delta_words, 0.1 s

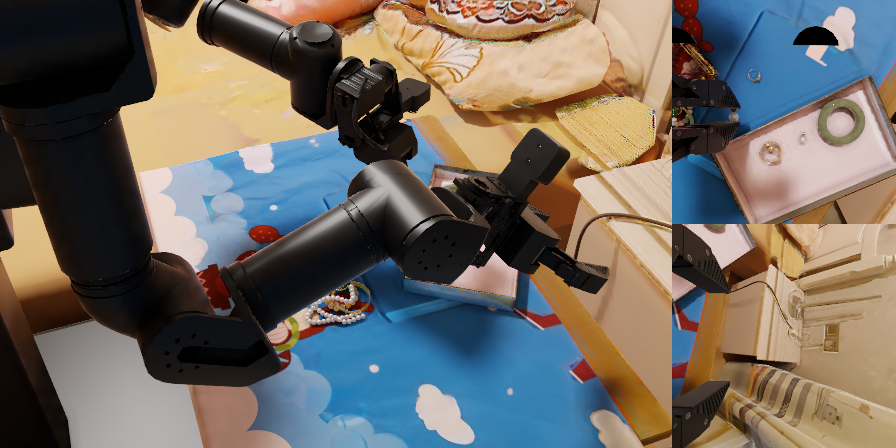R 322 722 745, 71 57 41, 49 2 -87, 108. L 86 827 926, 10 99 -2, 75 -9 -66, 18. Camera 904, 0 67 74, 100 0 0

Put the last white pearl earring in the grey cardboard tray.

L right 31 near 20 tipnear 1 tipright 2 close 18
